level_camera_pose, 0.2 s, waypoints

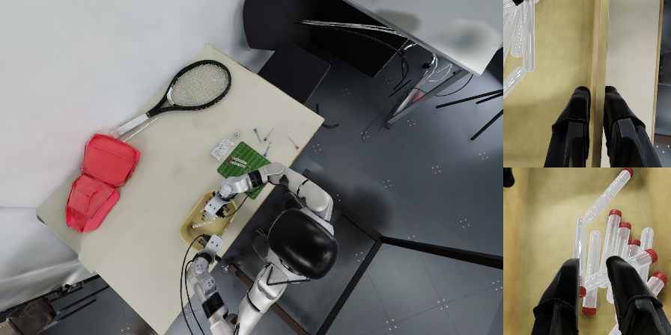R -155 833 9, -44 70 -56, -79 -1 61, 22. L -140 830 -103, 24 83 50, 83 9 -54, 5. Camera 880, 0 97 24, 100 0 0
R461708252456570444421499561022 L465708224524583550583509446005

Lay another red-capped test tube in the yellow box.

R470696260439560449436500577023 L465708224524583550583509446000
